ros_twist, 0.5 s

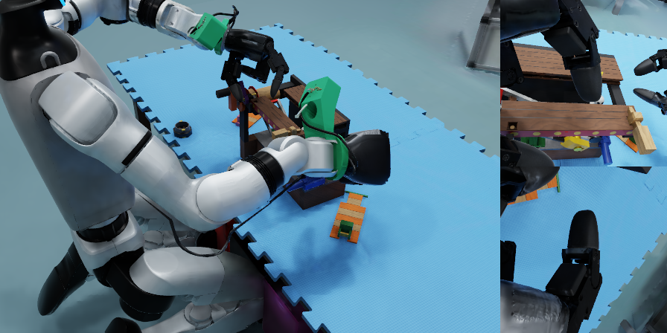R 420 -181 150, 38 65 -66, 92 -34 19, 32, tips 5 66 126, 2 106 119, -42 46 51. L 319 -33 213, -29 -59 -75, -74 64 -22, 51, tips -8 -57 130, -9 -116 125, -46 -48 60. Camera -94 -681 655, 41 67 -62, 85 -53 0

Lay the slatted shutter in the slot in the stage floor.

right_twist: {linear: {x: -0.032, y: -0.071, z: -0.117}, angular: {x: -0.01, y: 0.27, z: -0.62}}
right_gripper: {position: 0.039}
right_thumb: {thumb_x: 0.000, thumb_y: 0.000, thumb_z: 0.000}
right_index: {index_x: 0.000, index_y: 0.000, index_z: 0.000}
right_middle: {middle_x: 0.000, middle_y: 0.000, middle_z: 0.000}
left_twist: {linear: {x: 0.001, y: 0.000, z: 0.000}, angular: {x: 0.00, y: 0.00, z: 0.00}}
left_gripper: {position: 0.057}
left_thumb: {thumb_x: 0.000, thumb_y: 0.000, thumb_z: 0.000}
left_index: {index_x: 0.000, index_y: 0.000, index_z: 0.000}
left_middle: {middle_x: 0.000, middle_y: 0.000, middle_z: 0.000}
